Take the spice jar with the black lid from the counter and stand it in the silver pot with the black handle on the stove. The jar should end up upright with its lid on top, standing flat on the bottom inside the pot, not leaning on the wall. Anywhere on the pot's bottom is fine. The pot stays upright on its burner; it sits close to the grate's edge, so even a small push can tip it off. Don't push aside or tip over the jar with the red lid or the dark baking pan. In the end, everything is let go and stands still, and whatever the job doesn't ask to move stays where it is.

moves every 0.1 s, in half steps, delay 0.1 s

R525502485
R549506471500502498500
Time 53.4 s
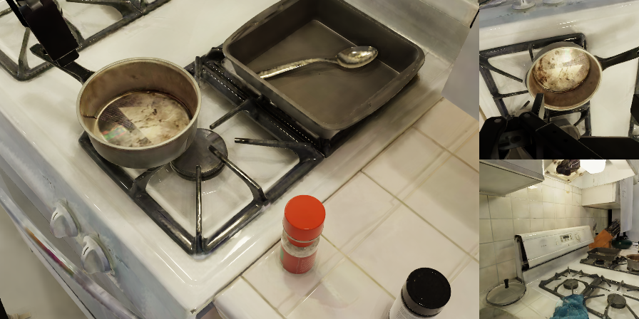C555 R452611364507597521443487581088e340518304

R587510447498502496500
R621514429495502494500
R648520416493502495500
R664526409491502495500
R671532408491502495500
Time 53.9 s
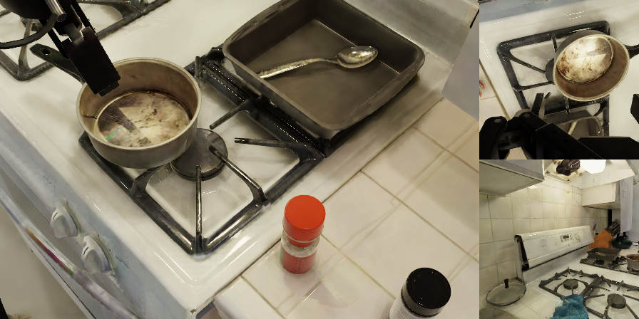C555 R465613354511597522445487583088e347517307

R675534408491502495500
R676536412491502495500
R676536414493502495500
R676540416493502495500
R676542414493502495500
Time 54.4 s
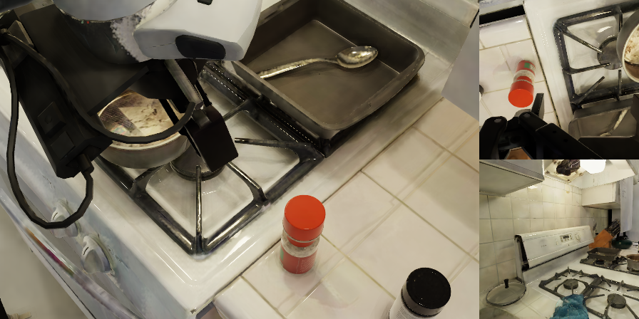C555 R492618337515597519448492585088e369516317

R678546413493502495500
R678548411493502495500
R678552411493502495500
R676556412493502495500
R661558421493500495500
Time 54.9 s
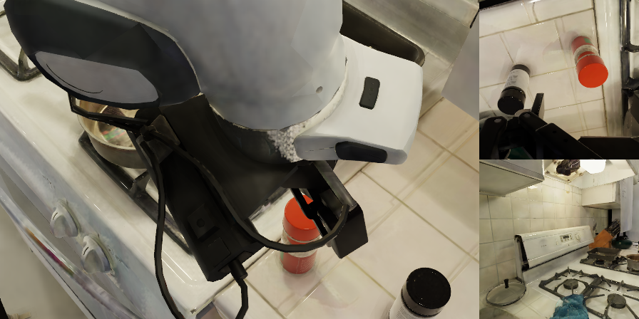C555 R519626320520597516451496587088e393523326

R648556431496500496500
R621550449
R603542461
R572524480
R550510493
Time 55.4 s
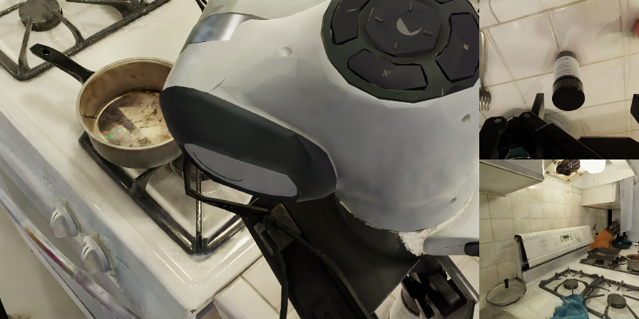C555 R539635308522597512453500588088e413535328

R532500501
R522494504
R517494504
R514496501
R510500499
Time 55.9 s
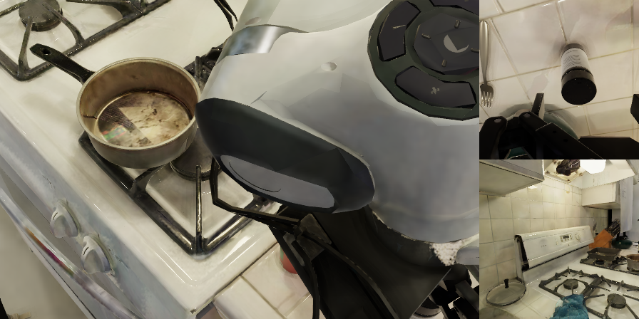C555 R543636308522597513452499588088e417539328

R506504499
R502504500
hold
hold
hold
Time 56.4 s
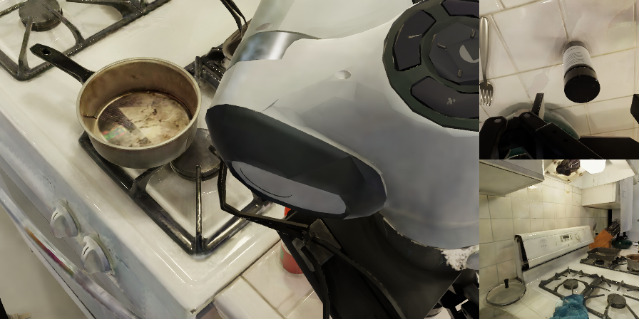C555 R544636308522597513451499587088e418541327

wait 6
R502520502
R508542503
R515564507
R521578506
R522576504
R524566502
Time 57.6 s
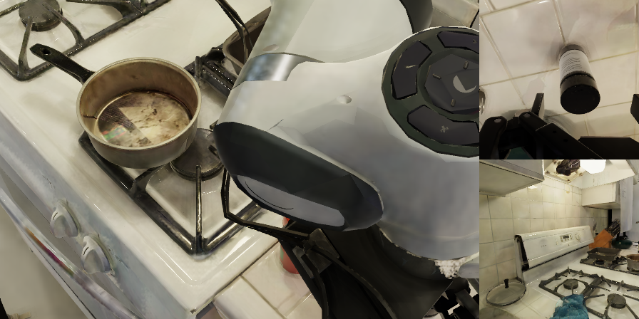C555 R544643309521597514451498587088e420543328

R524548500
R524534498497500494500
R522520498497500494500
R518514496
R516510496
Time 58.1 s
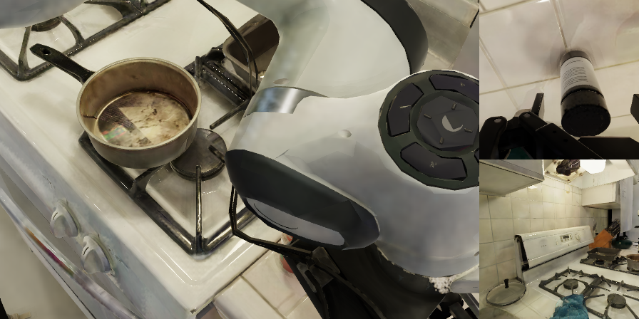C555 R546651310521597513451498587088e423546328

R514508497
R514508497498500496460
R514506497498500496460
R514506497498500496460
R514506497498500496460
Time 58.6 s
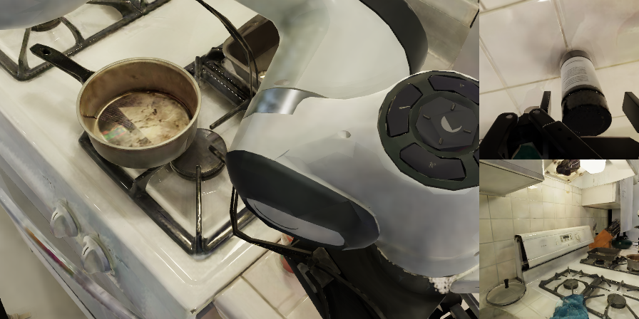C555 R546651310521597513451499587071e423547328

R512506499498500498460
R508504499500500498460
R504480500500500500460
R500456500500500500460
R494414505500500500460
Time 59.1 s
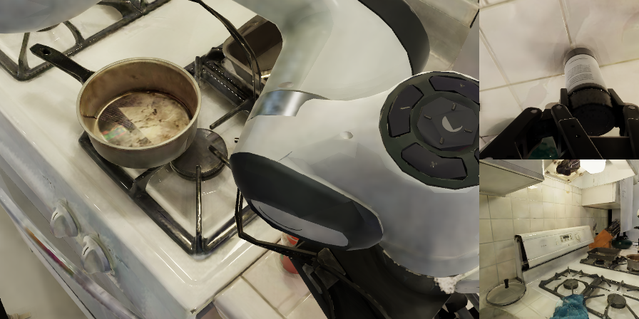C555 R548651310523597513451500587043e423547328

R487376507500500502460
R456344525
R430324539
R391342570499504506490
R359370591499504506490
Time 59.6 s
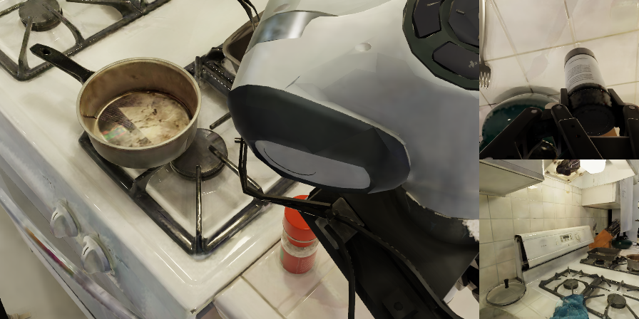C555 R549631313525596513450501586043e417540328

R326414608501504508490
R309448616501504508490
R301472615501504506490
R299488613502504504490
R299500613
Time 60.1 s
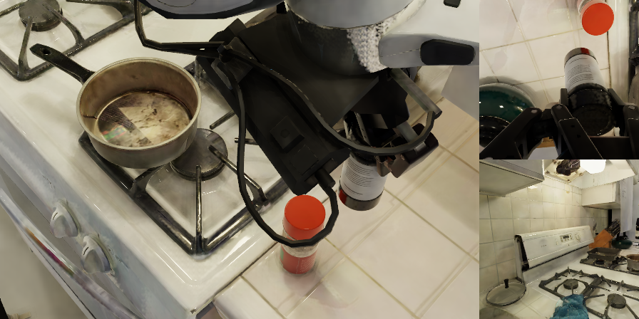C555 R528616333524596512450502587043e396524330

R301506613
R302512613
R304516613
R308524612
R312530610
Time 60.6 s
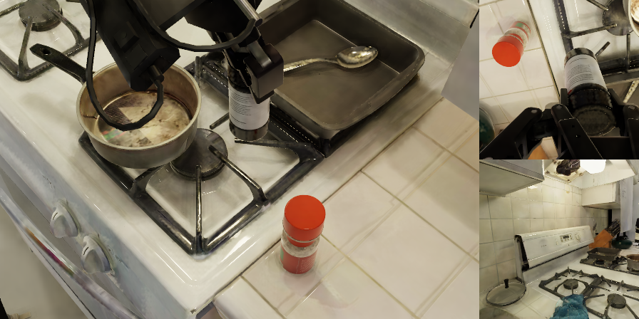C555 R500618356523597512451500587043e376516323

R327536596
R342540585
R370538562
R392536543
R424524520
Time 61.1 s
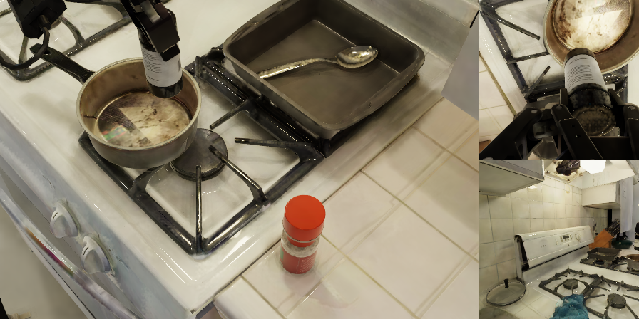C555 R476624375522597513450499587043e364515319

R448514503
R463504494
R471500489
R471500491
R471500491
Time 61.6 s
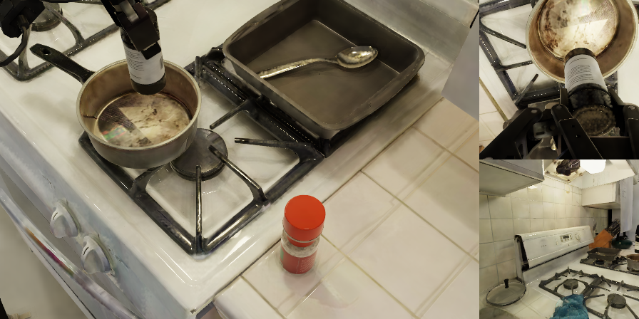C555 R472626378522597513451499587043e362514319

R473500493
R479500496
R488500497
hold
hold
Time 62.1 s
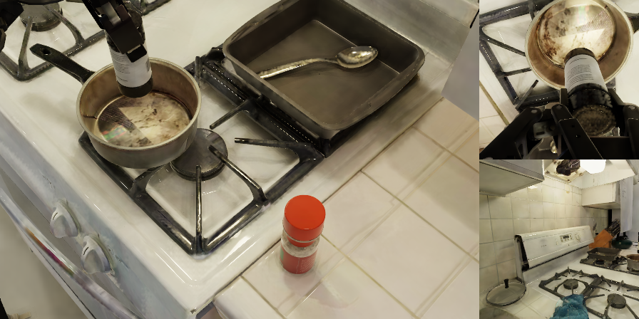C555 R468626377523596513451500587043e359514316

R506502501
R506502501
R506502501
R506502501
R506502501
R506502501
R506502501
R506502501
R504520504
R504538504
R502560502
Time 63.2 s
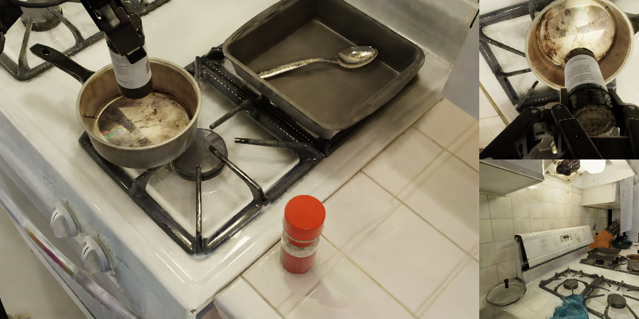C555 R468628377523596513451500587043e360515317

R498578502
R496582500
R494578499
R494564499
R492552499
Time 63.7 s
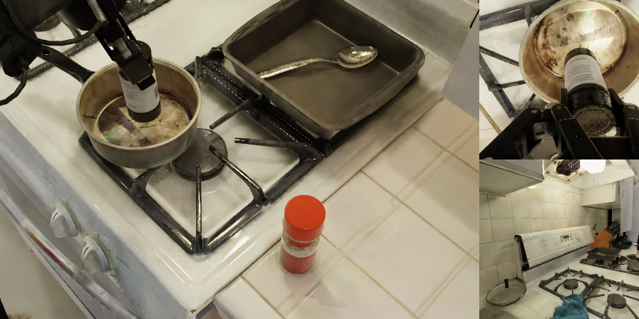C555 R469640377523596512451501587043e367515322

R492538501
R492526501
R492518501
R490512501
R490508499
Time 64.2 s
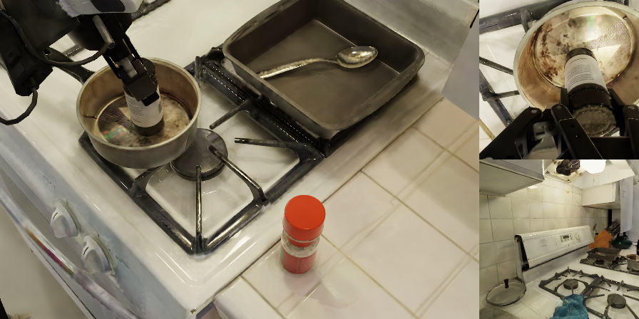C555 R470646377524597511451502587043e371515325

R490506499
R490504499502500504540
R488502499502500504540
R488502499502500504540
R488500499502500504538
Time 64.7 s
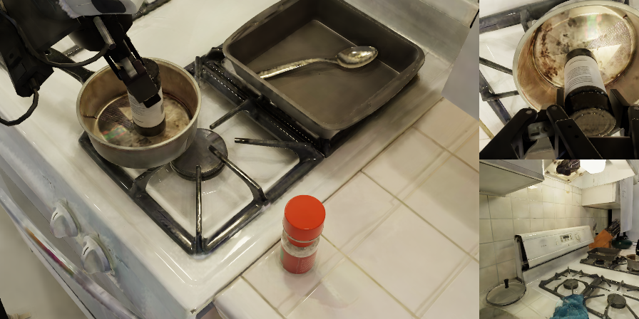C555 R470646377524596511451502587055e371515326

R485484495502500504529
R481468494502500504520
R475436491502500504511
R466410485
R460388480
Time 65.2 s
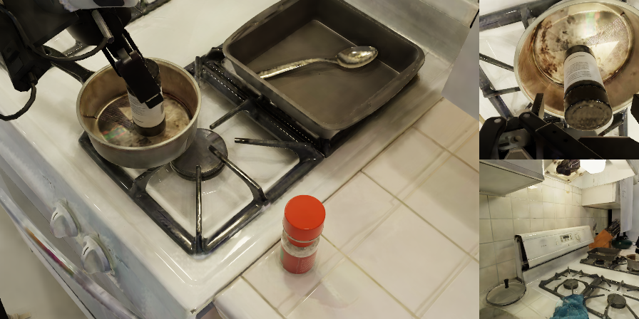C555 R470643377524596512451501587089e369515323

R455376476
R457390476
R459408476
R466444479
R474474483
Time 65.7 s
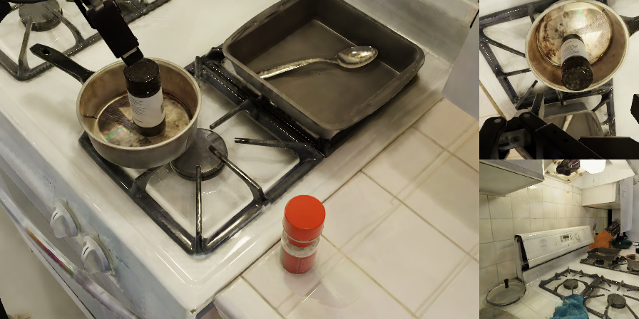C555 R466623376523596514451499587089e356515313

R478492486
R482502486
R483504488
R483504488
R485502489
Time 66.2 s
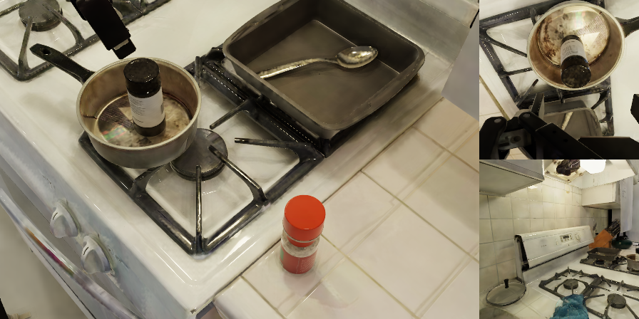C555 R465621375523596514451499587089e353515311

R489500491
R491498495
R494498497
R496500498
hold
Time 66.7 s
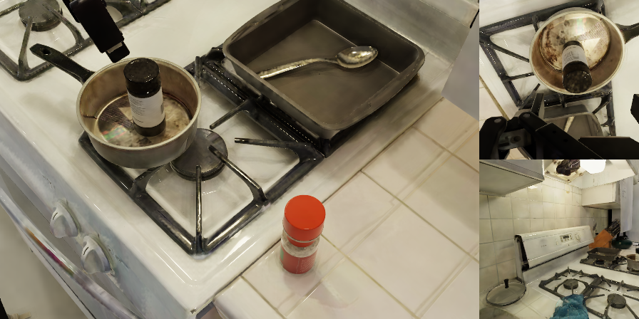C555 R463621374522597512451500587089e352515311

hold
hold
hold
hold
hold
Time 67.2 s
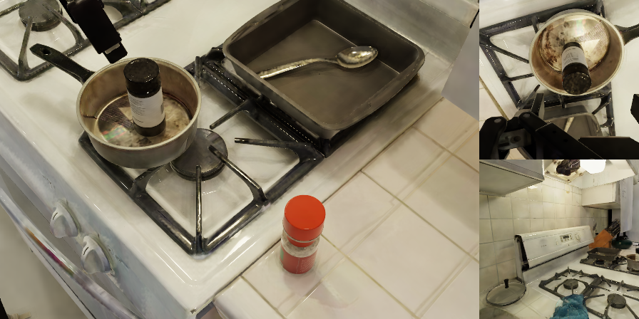C555 R463621374522597512451500587089e351515311

hold
hold
hold
hold
hold
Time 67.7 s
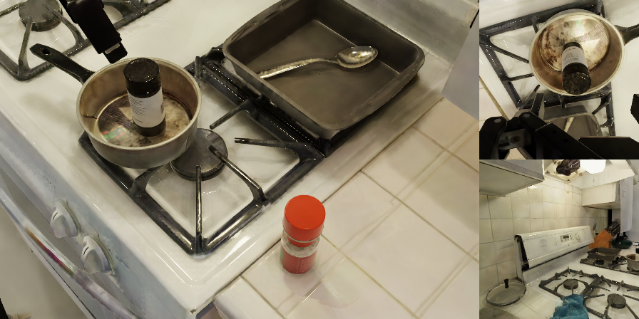C555 R463621374522597512451500587089e351515311

hold
hold
hold
hold
hold
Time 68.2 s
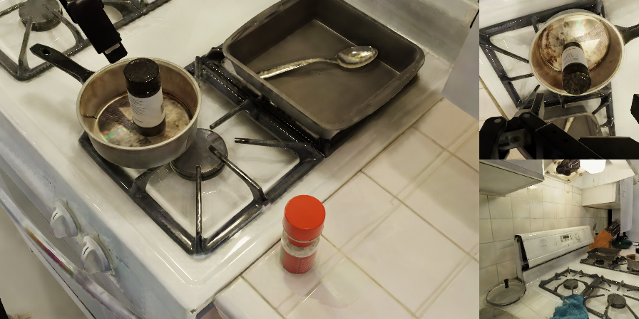C555 R463621374522597512451500587089e351515311

done
